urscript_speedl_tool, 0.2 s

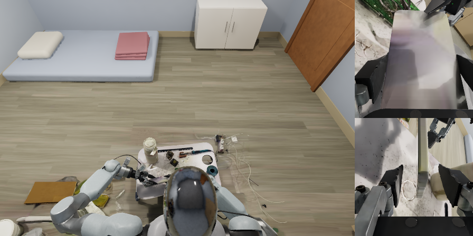R -73 1171 422, -86 44 25, -19 -74 64, 42. L -134 1178 415, 90 41 -15, 19 -68 -71, 78. Camera 1277, 0 78 63, 100 0 0

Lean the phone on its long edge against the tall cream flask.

speedl(in_tool([-0.001, 0.006, -0.001, 0.02, 0.03, -0.02]), a=5) # right
rq_move(201) # right
speedl(in_tool([0.000, 0.000, 0.000, 0.00, 0.00, 0.00]), a=5) # left
rq_move(153) # left
